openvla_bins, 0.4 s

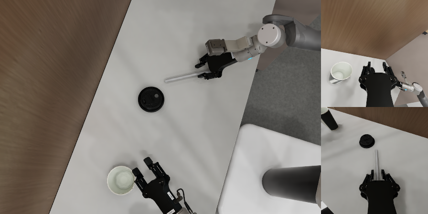R 133 -121 1069, -73 30 62, -23 -95 20, 28. L -46 155 816, -59 -78 23, 58 -60 -55, 47. Camera 1058, 0 -20 -98

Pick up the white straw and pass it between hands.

121 131 135 128 128 128 96 128 128 128 128 128 128 164
